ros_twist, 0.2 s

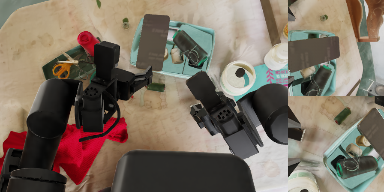R 248 -56 97, 39 22 -89, 61 -79 7, 53. L 336 140 133, 67 -25 -69, -26 -96 10, 90. Camera 138 -2 864, 15 14 -98, 8 -99 -13

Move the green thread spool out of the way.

right_twist: {linear: {x: 0.101, y: -0.073, z: 0.075}, angular: {x: -0.24, y: -0.29, z: 0.93}}
right_gripper: {position: 0.047}
left_twist: {linear: {x: -0.074, y: -0.164, z: -0.032}, angular: {x: -0.35, y: 0.22, z: -0.27}}
left_gripper: {position: 0.083}
